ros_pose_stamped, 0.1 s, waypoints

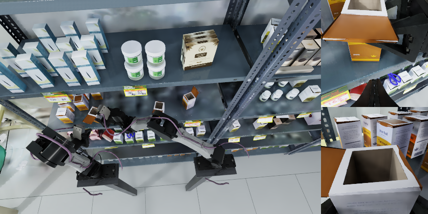R 325 332 63, 41 90 -17, 91 -42 0, 56. L 227 373 59, 82 -39 -41, -40 -91 6, 0. Camera -190 -27 974, 51 -2 -86, -7 -100 -2
right_pose: {position: {x: 0.3250, y: 0.3320, z: 0.0626}, orientation: {x: -0.641, y: -0.414, z: -0.544, w: 0.348}}
right_gripper: {position: 0.0561}
left_pose: {position: {x: 0.2273, y: 0.3730, z: 0.0591}, orientation: {x: 0.824, y: -0.157, z: 0.526, w: 0.138}}
left_gripper: {position: 0.0000}

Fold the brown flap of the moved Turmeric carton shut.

right_pose: {position: {x: 0.3231, y: 0.3308, z: 0.0500}, orientation: {x: -0.650, y: -0.422, z: -0.531, w: 0.342}}
right_gripper: {position: 0.0504}
left_pose: {position: {x: 0.2446, y: 0.3765, z: 0.0548}, orientation: {x: 0.827, y: -0.150, z: 0.529, w: 0.118}}
